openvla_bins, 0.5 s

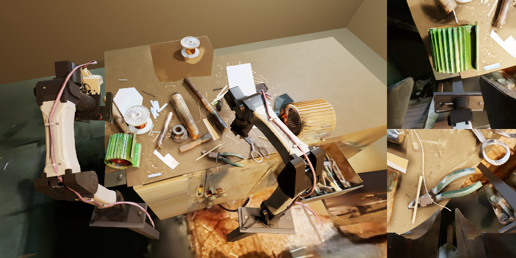R 197 24 853, 25 25 94, 77 54 -35, 19. L -352 -37 749, 2 10 99, 100 2 -2, 87. Camera 1064, 0 -54 -84

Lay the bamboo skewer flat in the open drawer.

93 141 162 124 142 155 52 128 128 128 128 128 128 255
